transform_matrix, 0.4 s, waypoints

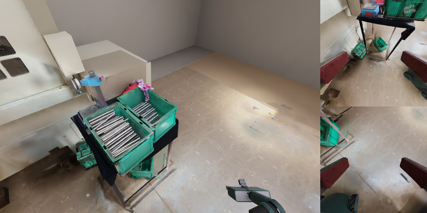R 562 -413 -190, 50 -3 -87, -2 -100 2, 86. L 471 690 120, 66 -44 -60, -56 -83 0, 86. Base. Head 0 42. Camera 304 -1 638, 74 0 -67, 0 -100 0
right matrix: 0.868 -0.015 0.496 0.562 -0.003 -1.000 -0.025 -0.413 0.497 0.021 -0.868 -0.190; gripper: 0.086
left matrix: 0.498 -0.558 0.663 0.471 -0.338 -0.830 -0.444 0.690 0.798 -0.003 -0.603 0.120; gripper: 0.086
base: 0.000 0.000 0.000
head: 0.000 0.731

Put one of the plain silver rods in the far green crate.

right matrix: 0.868 -0.014 0.496 0.562 -0.002 -1.000 -0.026 -0.413 0.496 0.021 -0.868 -0.190
left matrix: 0.499 -0.558 0.663 0.471 -0.338 -0.830 -0.444 0.690 0.798 -0.003 -0.603 0.120
base: 0.018 -0.009 -0.033
